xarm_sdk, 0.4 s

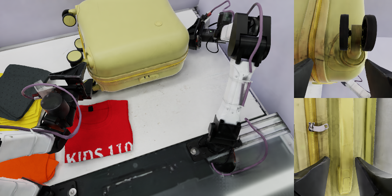R 475 -359 81, 61 76 -21, -2 -25 -97, 42. L 342 77 172, 95 -30 -4, 4 -3 100, 90. Camera -117 -8 719, 47 -15 -87, -31 -95 -1
right.set_servo_cartesian([475.0, -359.4, 80.8, -102.0, -8.0, -37.0])
right.set_gripper_position(394)
left.set_servo_cartesian([342.3, 77.3, 171.8, 92.5, -1.0, 72.5])
left.set_gripper_position(848)

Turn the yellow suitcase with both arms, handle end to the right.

right.set_servo_cartesian([476.9, -378.7, 112.7, -108.0, -13.8, -39.4])
right.set_gripper_position(396)
left.set_servo_cartesian([313.5, 107.1, 183.7, 88.9, -3.6, 72.6])
left.set_gripper_position(850)
